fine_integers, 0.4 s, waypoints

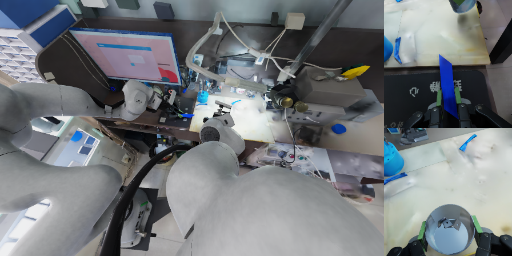R 460 -100 70, 63 -20 -75, -29 -96 1, 69. L 519 130 39, -3 -73 -69, -100 4 0, 21. Camera 64 3 724, 46 6 -88, 7 -100 -3
46016,-9968,7038,28096,-4142,10637,6904,51862,13011,3895,17006,-17702,7292,2149

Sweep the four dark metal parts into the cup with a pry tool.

51378,-11124,6548,27760,-3766,11617,2946,52323,14949,2688,17189,-17458,7482,18
